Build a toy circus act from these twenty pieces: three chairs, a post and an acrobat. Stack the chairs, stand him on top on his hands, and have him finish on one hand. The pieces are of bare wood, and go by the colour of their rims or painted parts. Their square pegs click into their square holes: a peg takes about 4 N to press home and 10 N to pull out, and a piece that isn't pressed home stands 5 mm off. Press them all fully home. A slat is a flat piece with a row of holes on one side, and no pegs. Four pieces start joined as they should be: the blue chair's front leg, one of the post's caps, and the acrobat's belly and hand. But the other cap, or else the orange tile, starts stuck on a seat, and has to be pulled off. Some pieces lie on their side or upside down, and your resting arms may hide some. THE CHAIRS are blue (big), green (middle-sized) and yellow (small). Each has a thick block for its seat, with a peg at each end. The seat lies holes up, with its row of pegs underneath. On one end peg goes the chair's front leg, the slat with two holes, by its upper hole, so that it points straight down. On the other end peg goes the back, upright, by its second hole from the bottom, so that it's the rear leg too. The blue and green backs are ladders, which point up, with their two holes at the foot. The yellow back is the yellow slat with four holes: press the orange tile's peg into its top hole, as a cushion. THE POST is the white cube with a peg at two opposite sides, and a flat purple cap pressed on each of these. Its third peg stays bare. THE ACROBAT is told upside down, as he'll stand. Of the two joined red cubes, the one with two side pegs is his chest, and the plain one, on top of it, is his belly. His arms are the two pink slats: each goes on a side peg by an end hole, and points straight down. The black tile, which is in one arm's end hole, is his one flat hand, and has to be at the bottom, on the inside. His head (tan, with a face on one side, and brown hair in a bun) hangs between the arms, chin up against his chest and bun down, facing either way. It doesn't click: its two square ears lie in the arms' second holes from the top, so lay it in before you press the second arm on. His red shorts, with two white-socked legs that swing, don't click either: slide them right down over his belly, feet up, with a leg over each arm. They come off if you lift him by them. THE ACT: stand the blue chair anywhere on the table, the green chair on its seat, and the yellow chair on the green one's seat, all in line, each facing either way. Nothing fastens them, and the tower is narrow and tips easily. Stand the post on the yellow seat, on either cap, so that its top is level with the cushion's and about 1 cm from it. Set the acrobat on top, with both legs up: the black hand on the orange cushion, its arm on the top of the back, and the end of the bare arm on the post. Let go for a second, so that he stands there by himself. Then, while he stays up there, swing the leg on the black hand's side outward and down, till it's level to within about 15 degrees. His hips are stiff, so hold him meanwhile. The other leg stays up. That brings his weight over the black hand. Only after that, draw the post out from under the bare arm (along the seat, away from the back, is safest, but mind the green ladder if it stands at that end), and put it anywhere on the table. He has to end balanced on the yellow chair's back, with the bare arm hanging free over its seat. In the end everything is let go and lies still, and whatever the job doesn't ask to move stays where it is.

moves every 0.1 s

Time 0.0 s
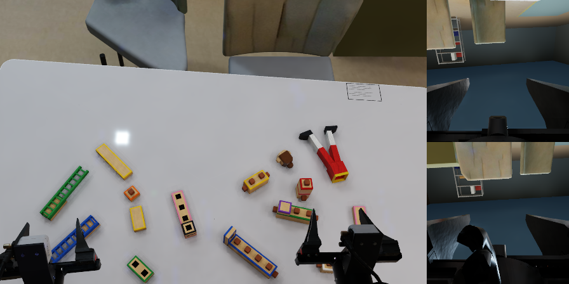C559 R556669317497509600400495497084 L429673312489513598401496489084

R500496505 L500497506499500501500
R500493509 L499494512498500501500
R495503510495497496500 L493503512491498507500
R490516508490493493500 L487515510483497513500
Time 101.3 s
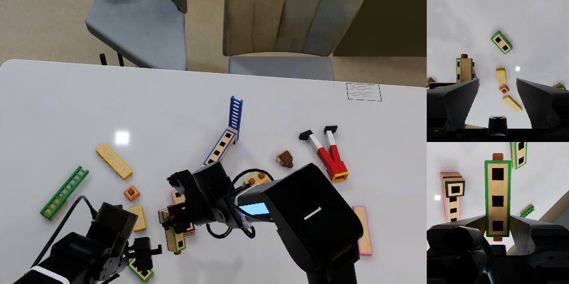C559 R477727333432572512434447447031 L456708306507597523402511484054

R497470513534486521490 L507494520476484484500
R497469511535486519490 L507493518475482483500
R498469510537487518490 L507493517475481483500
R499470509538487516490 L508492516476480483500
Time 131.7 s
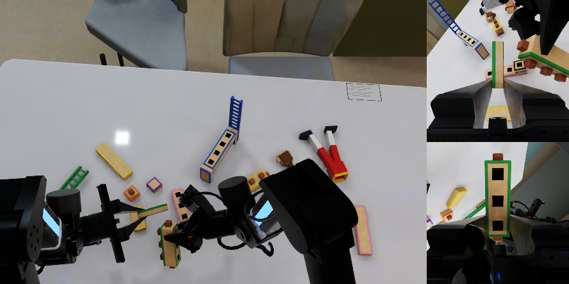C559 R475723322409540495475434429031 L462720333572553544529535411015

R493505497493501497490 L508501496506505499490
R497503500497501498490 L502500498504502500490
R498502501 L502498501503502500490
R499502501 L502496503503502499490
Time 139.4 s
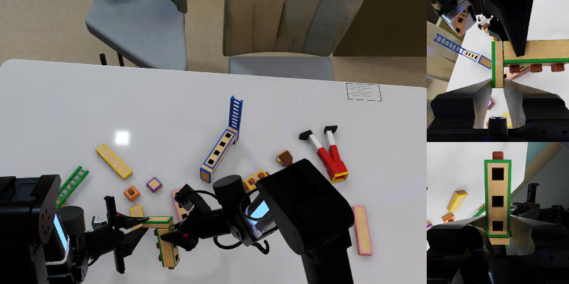C559 R473724322410543495472432432031 L465722329574545551510566426015

hold
L501499500500500500516
L501499500500501500516
L501500500500500500512
R504500504 L496503501
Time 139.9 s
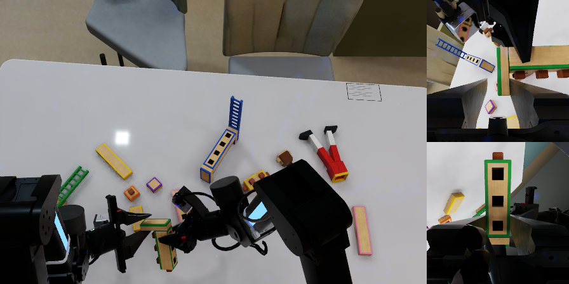C559 R472724321410542493473431432031 L466720329576543549510567426030

R504500504 L496504501500498502500
R503500504 L496504501499498502500
R503501504 L496504502499498502500
R503501504 L496504501499498502500
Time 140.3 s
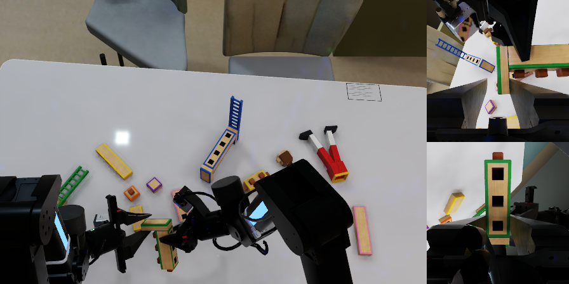C559 R473724321410542493473431433031 L466720329575543549510567426030

R502501503 L497503501
R501501502 L498502500
R500500502 L498501500
hold
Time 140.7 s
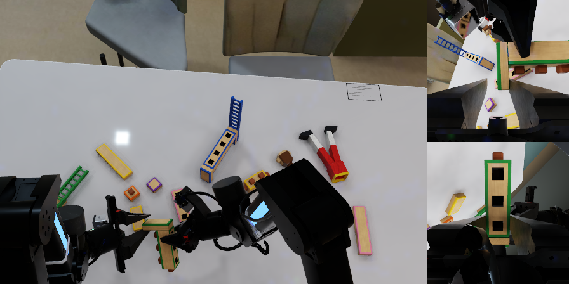C559 R473724321410542493473431433031 L465721329574544550510567426030

hold
hold
hold
L494496496
L488492492
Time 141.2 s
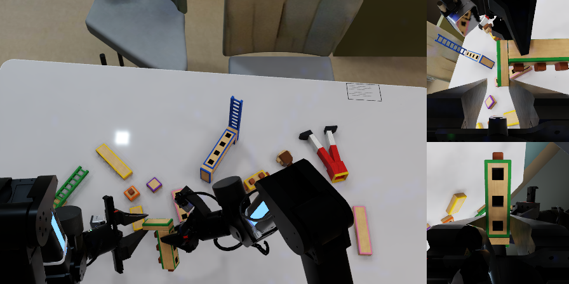C559 R473724321410542493472431433031 L463720328573545551510567426031

L474495496504502510500
L465500502508505521500
L462508508508509528527
R498497503 L467515506505512530527
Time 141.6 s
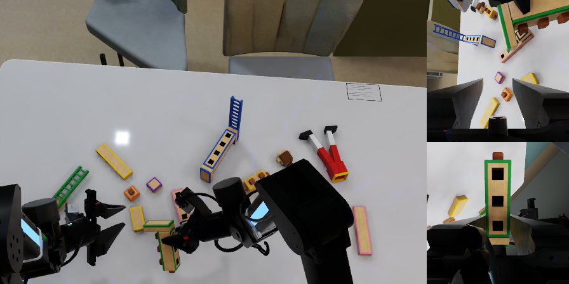C559 R474725321410544493471431434031 L449719332561558553487574434049

R498497502 L470517506503515530515
R499498501 L471516508502517530500
L472515508500519529500
L473515508498521528500
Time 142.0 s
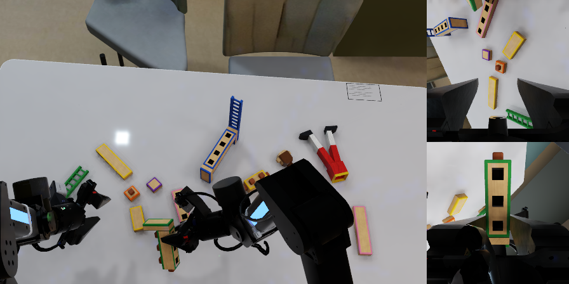C559 R473725321410543494472431433031 L436724338543578545446563444057

L474517507495523526500
L475517506493524525500
L475516505492525523500
L476515505491526521500
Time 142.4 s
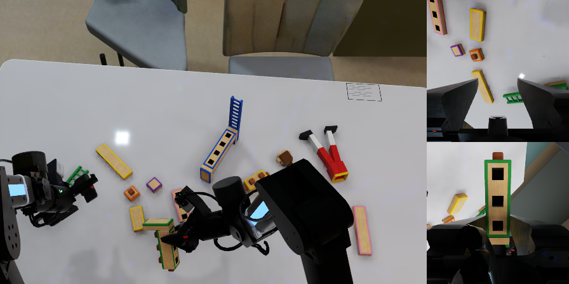C559 R473725321410543494472431433031 L424728344525592530415536461057

L478515505489528519500
L478515505488529518500
L479514503486529516500
L480514503484530514500
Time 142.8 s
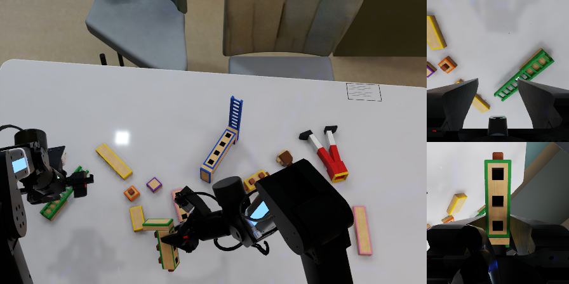C559 R473725321410543493472431433031 L412732349509599511401509492057

L481514503483530512500
L482515502482530510500
L482516501481530508500
L482517501480530507500
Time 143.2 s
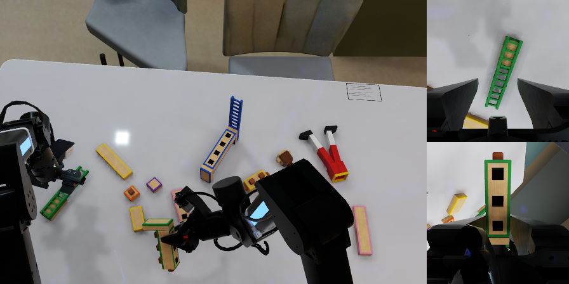C559 R473725321410543493472431433031 L402736355493599492404496529057

L487518497481526505500
L491519495483521502500
L499519492488512499500
L504519489493505498500
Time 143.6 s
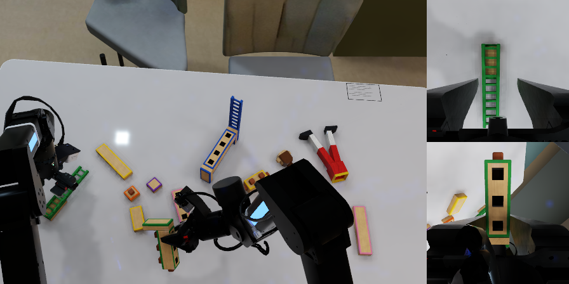C559 R473725321410543493472431433031 L396742356485597480414497550057

L507514491496501497500
L507509494497500497500
L507507494497499497500
L507506494497499497500
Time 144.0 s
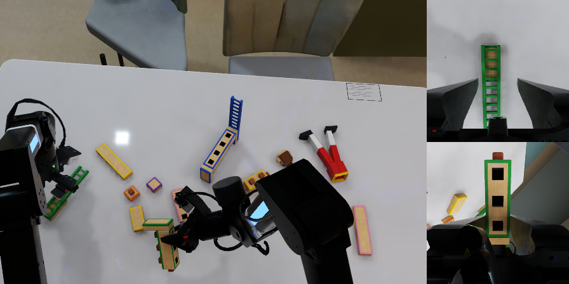C559 R473725321410543493472431433031 L396743355485597480414497551057

L508506493497499497500
L508506493496499497500
L507505494497499498500
L505502497
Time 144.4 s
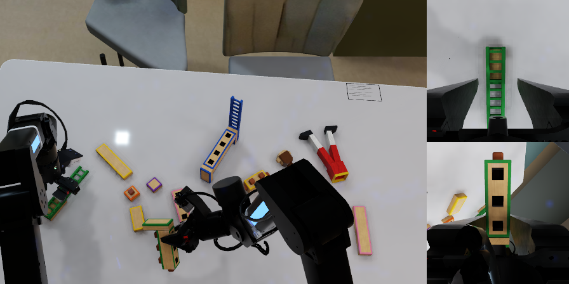C559 R473725321410543493472431433031 L397744354486596478414500551057

L503501499
hold
hold
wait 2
L500506499
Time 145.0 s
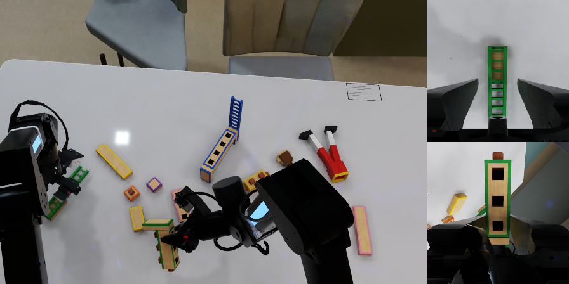C559 R473725321410543493472431433031 L398745354487596477414500550057

L499511499
L499513500
L499511500
L499507501
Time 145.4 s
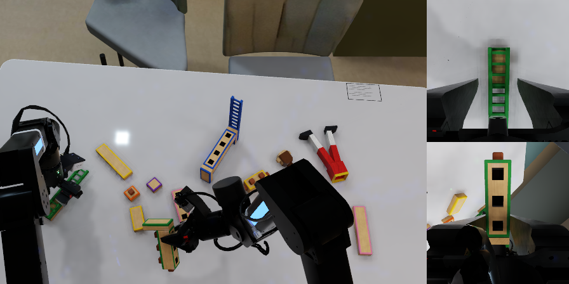C559 R473725321410543493472431433031 L398748353487596477414501550057

L498507502
L498508501
L498509500
L498506501
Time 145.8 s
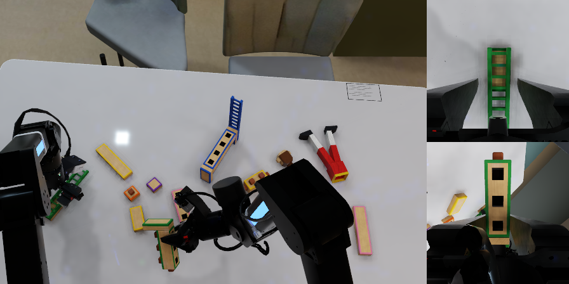C559 R473725321410543493472431433031 L398751352487596476413501550057

L498504502501501500460
L499502501501501500460
L499501501501500500460
L499501501501500500469
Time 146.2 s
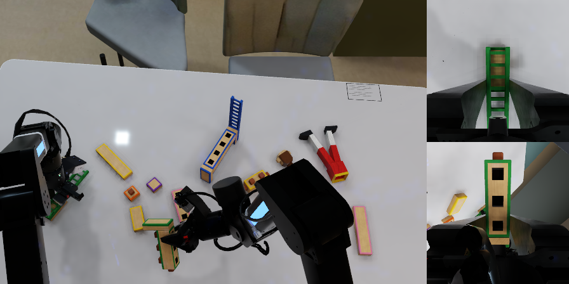C559 R473725321410543493472431433031 L398752353487596477414500550031

L499501501500500500469
L499500501500500500469
hold
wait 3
R505503503498501500490 L499495500
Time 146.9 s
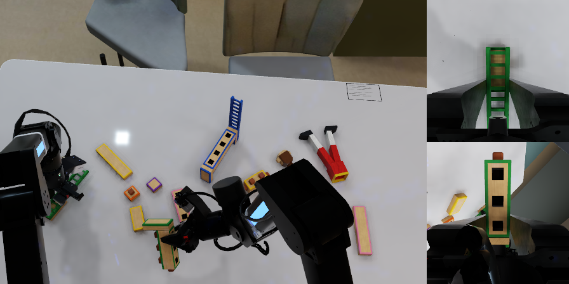C559 R473725321410543493472431433031 L398752353487596477414500550031

R510505507497502499490 L499489500
R515507508487505496490 L508477498501502498490
R518507508478509494490 L517465496501505496490
R517507505471512492490 L530464497502508492490
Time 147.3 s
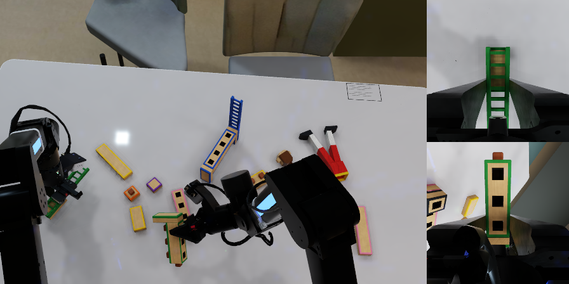C559 R478727326411545494465425444031 L400746352489597478415502552031

R515505503469513492490 L539470494501510490490
R514504505469513492490 L544476490501511488490
R515504506470514491490 L545477490502512488490
R516505505470515490490 L545478492502512488490
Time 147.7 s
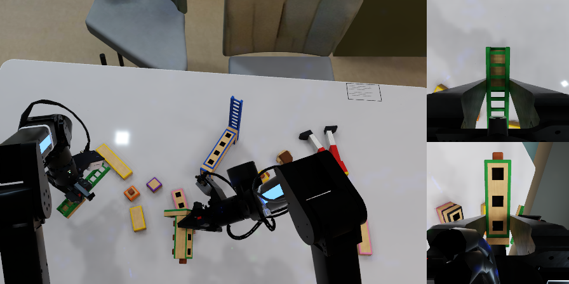C559 R484728329415552490450415485031 L417735349501598481425513564031

R516506503469515489490 L546479493502512488490
R516505504469515490490 L546480491502512487490
R516505504469515490490 L546479490502512487490
R516507502469515489490 L546479490502512487490
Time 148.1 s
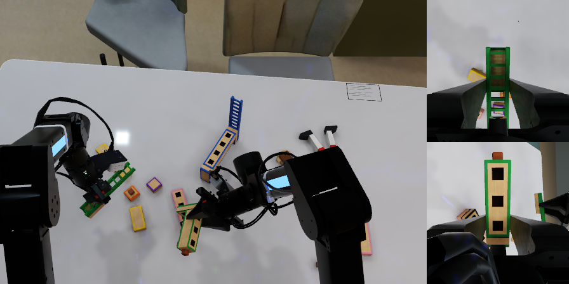C559 R488728332419556486442421520031 L432730346512598482436522574031

R516507501469515489490 L547479490502512487490
R516506501469516489490 L547479489501512487490
R517506502469516488490 L546478489501511487490
R517506502469515488490 L546478488500511487490
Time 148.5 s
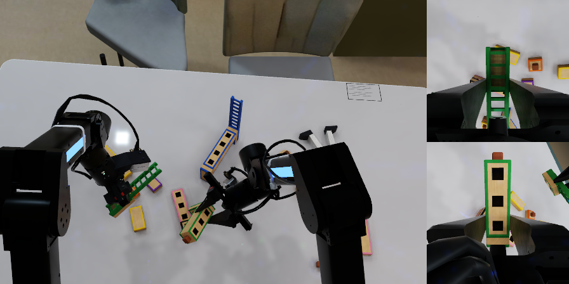C559 R494730336423561480441445559031 L451722343527595482453529584031

R517506501468515488490 L546478487500511486490
R517506499468516488490 L547479486500512486490
R517506498468516488490 L547479487500511487490
R517505499468515487490 L547480487500511487490
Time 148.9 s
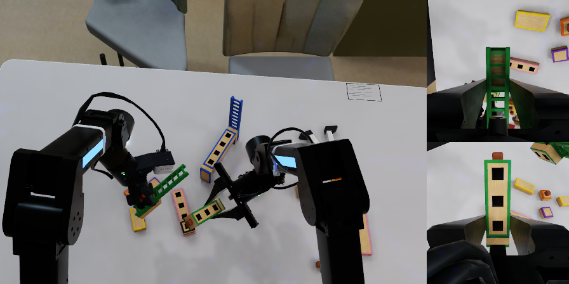C559 R498731338426562474449473581031 L466717340537590479469534589031

R517505499468515487490 L548480488501511487490
R515504497472513488490 L541486492501508489490
R513503495475511489490 L535492495500506492490
R510502494481508492490 L522498499500503496490
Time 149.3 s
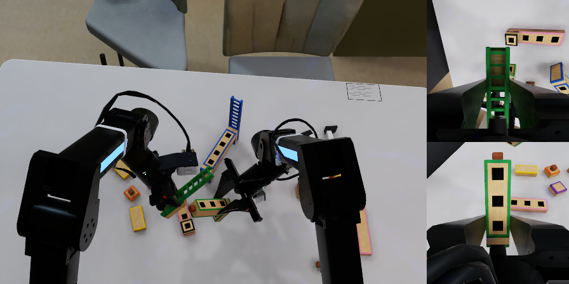C559 R503732341429563467463506593031 L482713338546585475484535592031

R508502493486505494490 L514502499
R505502492490502495490 L507501499
R503502492493501496490 L505499499
R503501492495500497490 L503497499
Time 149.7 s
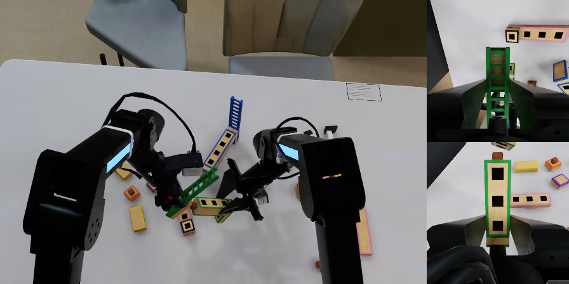C559 R504732341430562466466513593031 L484714338546585475485535592031

R503501493495500497490 L503497499
R503501494496500497490 L503497499
R502501495497500498490 L503498498
R501501496 L502498498
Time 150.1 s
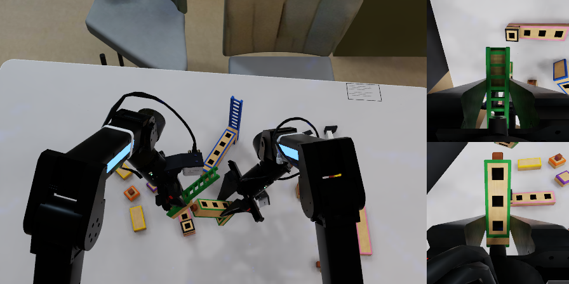C559 R505733340431563464466517593031 L484714339547585475485535592031

R500500498 L501499498
hold
hold
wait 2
L503502499502500499490
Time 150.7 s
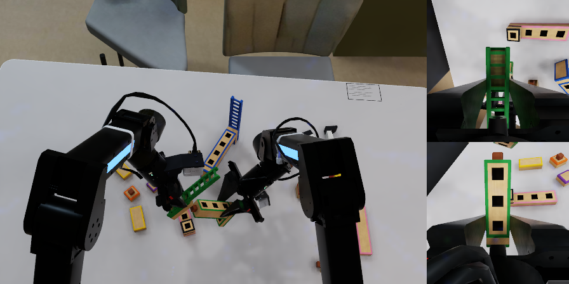C559 R505733339431563463467517593031 L484714338547585475485536592031

L506506499505500498490
L508506503505500498490
L508504506504500499490
L505503502
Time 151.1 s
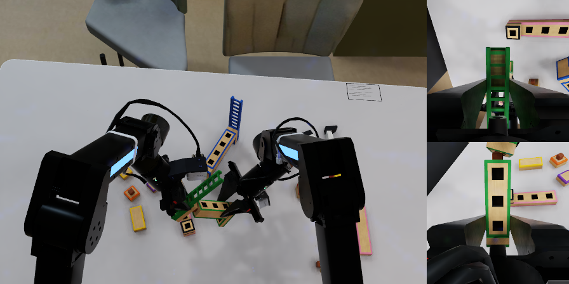C559 R505733339432563463466517593031 L487716338548585478485533593031

L502505497
L501506495
R498498501 L501504495
R498498502 L501502497505496497490
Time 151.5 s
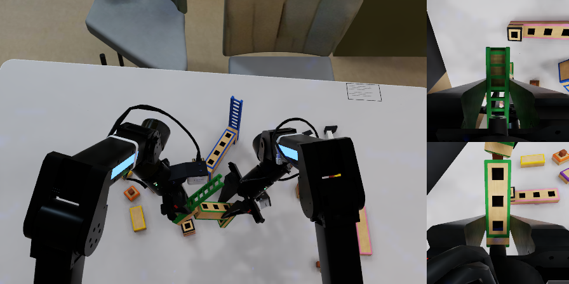C559 R505733339433564463466518592031 L487718336549585480484531594031

R498497502 L501503497508491494490
R498497503 L502502499510488492490
R498497503 L503501500510488491490
R499497503 L503501502510489491490
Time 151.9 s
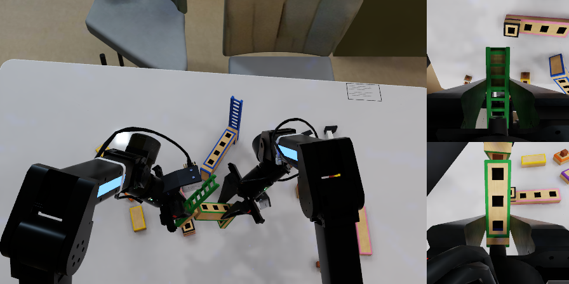C559 R505734338433564462466519592031 L487719335557582496474522594031

R499497503 L504500502510489492490
R498497502 L505500504506493495490
R499498501 L506501505502498498490
R494494500499500503490 L510503502
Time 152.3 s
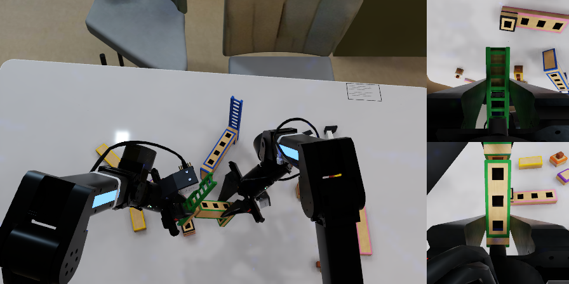C559 R505733340431563464467517593031 L487719336562578509466517593031

R489489498499500505490 L513504500501502498490
R488489497498500505490 L510504499
R489491496498500505490 L507503498500500496490
R489490496498500505490 L506503498499499493490
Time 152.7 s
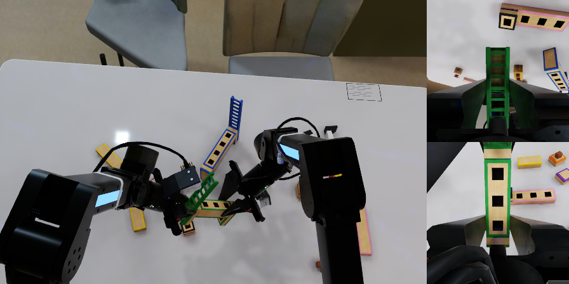C559 R505733340432563464467517593031 L488720336563577509466517592031

R488490496498500505490 L507501499496502495490
R488489497498500506490 L507500500494505499490
R488489497498500506490 L507499499499505504490
R488490497499499506490 L508499497506503507490
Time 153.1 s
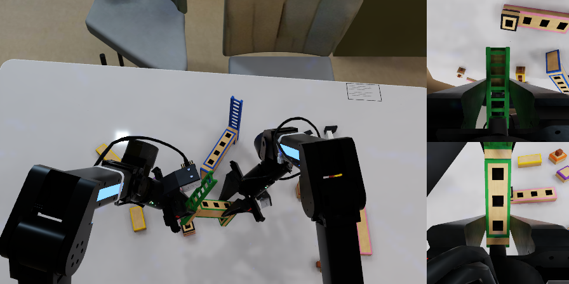C559 R505733340432563464468519593031 L488720337563578504468521592031

R488490497500499506490 L507500497509500504490
R489491497499500506490 L507501498510498499490
R491491498497501505490 L508501501504500496490
R492490499496502504490 L509499504499503495490
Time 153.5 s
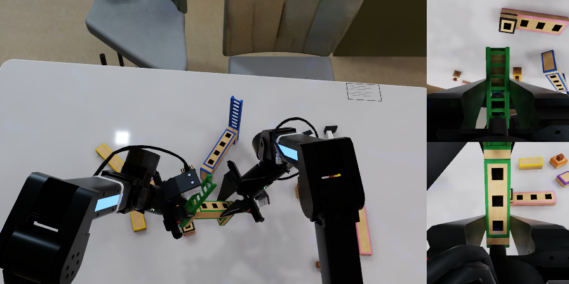C559 R505733340432564464465515593031 L488720336560580511464514592031

R494492498496503503490 L507498502498503496490
R496495495496502503490 L504497499500502497490
R497497497497501502490 L502496500
R499499499498501501490 L499495501
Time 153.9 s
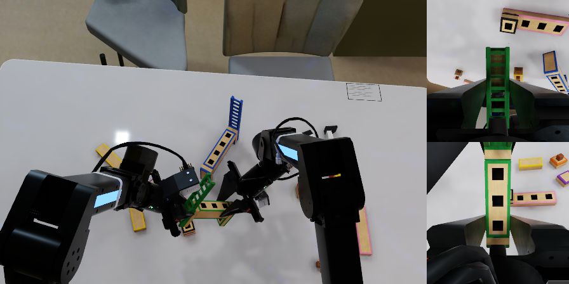C559 R504732339431563464466516593031 L487719336561579508465517592031

R502502499498501500490 L499494501
R504503499 L500495500
R506504499 L502497500
R506506498499500497490 L503498500
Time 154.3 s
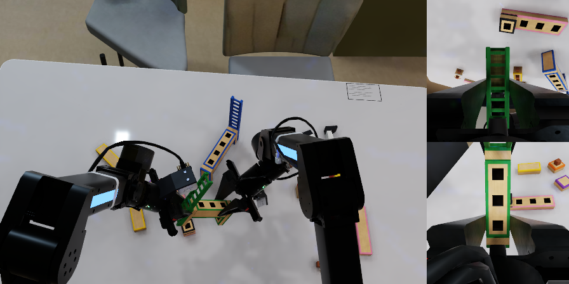C559 R503731340430561464466516593031 L486719336561579509466517592031

R507506498499500497490 L504498500
R507506499499500497490 L504498500
R507506499499500496490 L504498501
R507506499499500497490 L503498501
R506506499499500497490 L503499501
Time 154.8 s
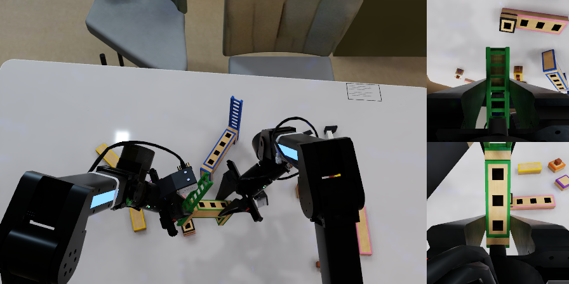C559 R503731339430561463466517593031 L487718336561579509466516593031

R505506499500500497490 L502499501
R505506499500500497490 L502499500
R504506500500500497490 L502499501
R504505500500500497490 L502498501
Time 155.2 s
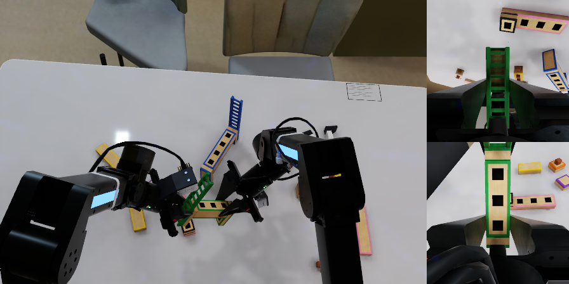C559 R504731339430561463466517593031 L487719336561578509466516593031

R504505500500500497490 L501498501
R504505500500500497490
R504504500500500497490 L501498500
R504504500500500497490
R503504500
R503504500
R503504500
R503503500
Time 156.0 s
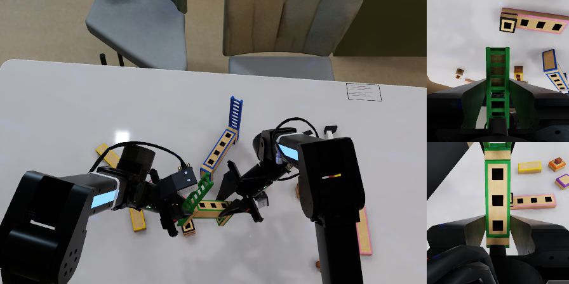C559 R504732339430561463467517593031 L487719336561578509466516593031

R502503500
R502503500
R503503500
R503503500
R502502500
R502502500
R502502500
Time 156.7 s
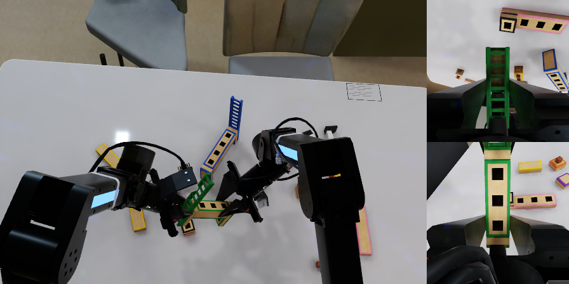C559 R504732339430561463467518593031 L487719336561578509467516593031

R502502500
R501502500
R501502500
R501502500
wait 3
R501501500500499499516
R501501500500499499516
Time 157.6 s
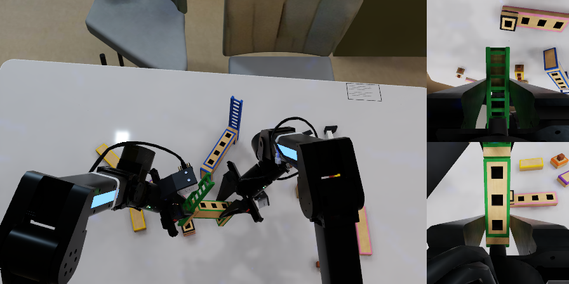C559 R506734339434566463466519592039 L488717335564576508469517593031

R500500500500500501513
R489488501499502509500 L493508502499497506490
R487486501499502510500 L492509502499497507490
R489487500499501508500 L492509502499497506490
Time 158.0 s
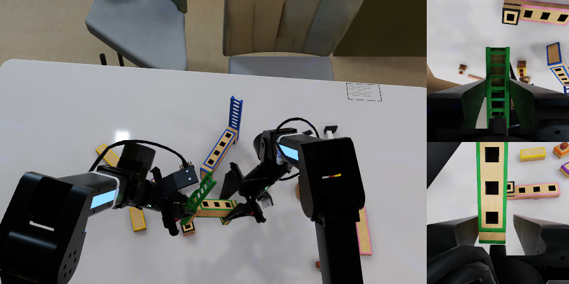C559 R506735339434566463467519592046 L488717336564576508469517594031

R492491500499501506500 L494507501499498504490
R495494500500500503500 L497505501500498503490
R498496500 L498502501
R499497500
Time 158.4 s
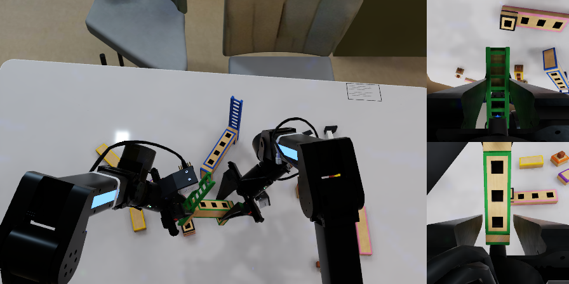C559 R505733339432563463466518592046 L487718336562578509467516593031

hold
hold
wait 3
R502498501
R505496502
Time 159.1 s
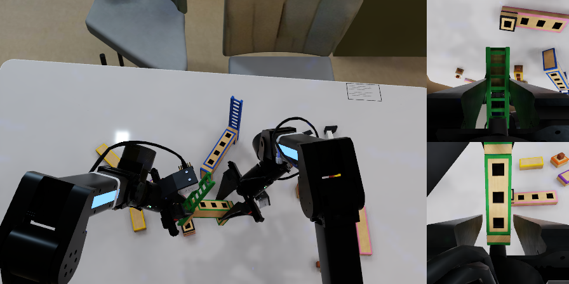C559 R505733339432563463466518592046 L487718336561578509466516593031

R512491505
R518487507
R523489501
R526492496
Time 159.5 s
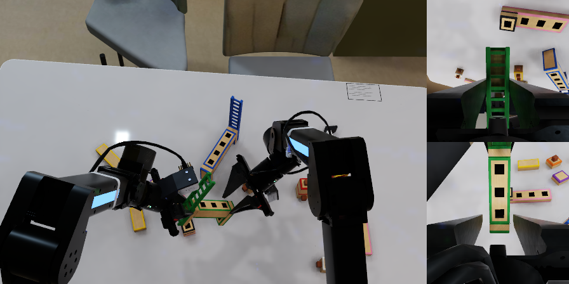C559 R511728341431562464467517593046 L487718336561578509466516593031

R526497489
R524500486
R524502485 L496498498
R525502485 L492495496
